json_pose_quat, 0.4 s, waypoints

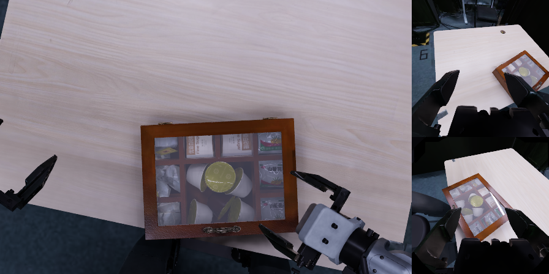R 222 -68 165, 22 77 -59, 95 -30 -3, 82. L 216 285 219, 75 -30 -58, -32 -94 7, 82. Camera 279 60 738, 1 0 -100, 25 -97 0
{"right": {"position": [0.222, -0.068, 0.165], "rotation": [0.279, -0.723, -0.522, -0.356], "gripper": 0.082}, "left": {"position": [0.216, 0.285, 0.219], "rotation": [0.106, 0.880, -0.131, 0.444], "gripper": 0.082}}

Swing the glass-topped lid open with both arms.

{"right": {"position": [0.160, -0.010, 0.106], "rotation": [0.296, -0.591, -0.713, -0.236]}}
